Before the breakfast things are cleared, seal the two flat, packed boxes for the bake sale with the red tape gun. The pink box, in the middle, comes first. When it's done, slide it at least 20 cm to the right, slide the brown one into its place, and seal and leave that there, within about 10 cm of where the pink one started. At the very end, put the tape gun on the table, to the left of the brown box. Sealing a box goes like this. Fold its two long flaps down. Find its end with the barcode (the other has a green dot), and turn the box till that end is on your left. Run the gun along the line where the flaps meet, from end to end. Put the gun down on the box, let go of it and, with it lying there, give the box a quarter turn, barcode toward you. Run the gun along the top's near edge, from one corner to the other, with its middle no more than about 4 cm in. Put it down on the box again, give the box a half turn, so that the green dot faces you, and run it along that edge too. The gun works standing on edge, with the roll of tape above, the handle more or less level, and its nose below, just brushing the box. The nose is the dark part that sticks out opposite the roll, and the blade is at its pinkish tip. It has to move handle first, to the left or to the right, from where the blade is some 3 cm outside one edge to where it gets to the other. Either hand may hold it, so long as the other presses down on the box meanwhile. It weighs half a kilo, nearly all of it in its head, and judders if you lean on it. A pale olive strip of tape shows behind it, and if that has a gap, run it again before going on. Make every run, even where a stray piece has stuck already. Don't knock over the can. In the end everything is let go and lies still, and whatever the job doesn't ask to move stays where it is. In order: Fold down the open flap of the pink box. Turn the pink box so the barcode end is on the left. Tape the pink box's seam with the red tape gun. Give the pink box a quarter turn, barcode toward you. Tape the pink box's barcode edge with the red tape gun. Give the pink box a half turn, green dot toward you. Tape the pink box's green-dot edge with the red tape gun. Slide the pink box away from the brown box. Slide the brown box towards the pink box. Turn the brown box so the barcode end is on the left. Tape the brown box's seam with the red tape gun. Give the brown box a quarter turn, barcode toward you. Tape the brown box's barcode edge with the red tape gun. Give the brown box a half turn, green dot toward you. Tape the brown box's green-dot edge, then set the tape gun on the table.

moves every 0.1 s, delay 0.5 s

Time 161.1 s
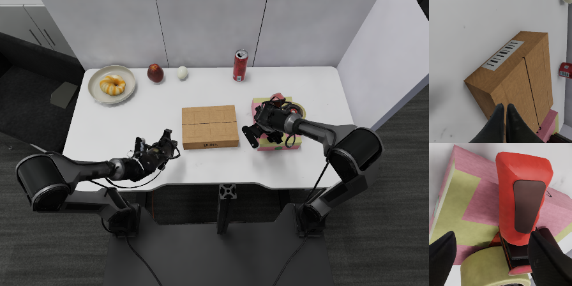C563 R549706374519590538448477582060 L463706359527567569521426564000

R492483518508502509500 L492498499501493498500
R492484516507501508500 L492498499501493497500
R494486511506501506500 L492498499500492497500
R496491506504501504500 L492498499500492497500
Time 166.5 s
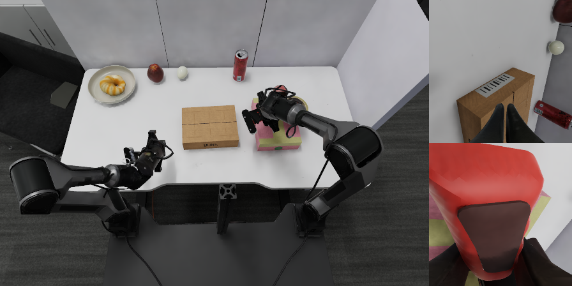C563 R545699385509589545462461584032 L454704358513563577494423564000

R482484498497518519490
R481485499496518519490
R481485499496518520490
R480485500496518520490
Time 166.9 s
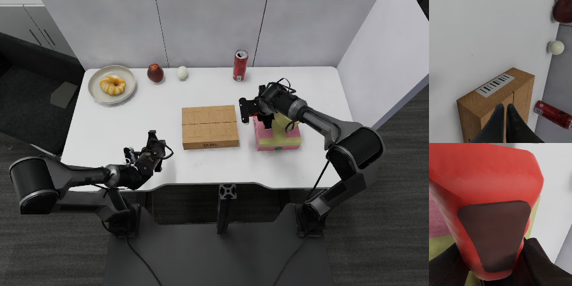C563 R540693385503591541488459591032 L454704358513563577494423564000

R481486500497518520490
R482487501497518520490
R482487502496518521490
R481487504497518522490
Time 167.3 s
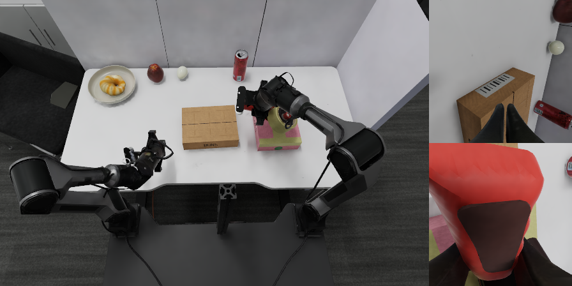C563 R535687384494592539513462592032 L454704358513563577494423564000

R480487505497518523490
R479487506498519523490
R479486507498519523490
R479486508498519524490
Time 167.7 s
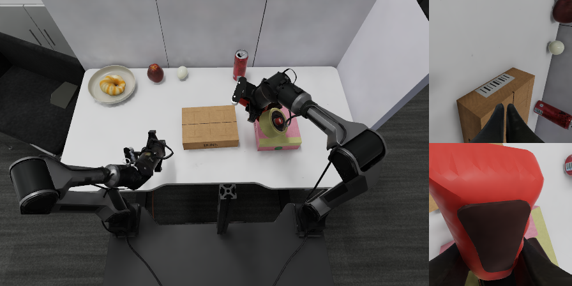C563 R530684383485592537536470588032 L454704358513563577494423564000

R478487508498519525490
R478488507498519525490
R479489507497519525490
R479490507497518525490
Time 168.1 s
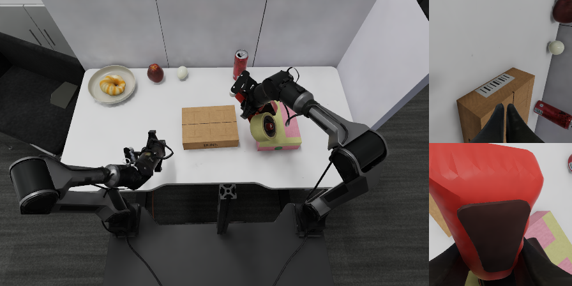C563 R525681383476590537555482581032 L454704358513563577494423564000

R478490506497518525490
R477489507497519526490
R478489507497519526490
R478489507497519527490
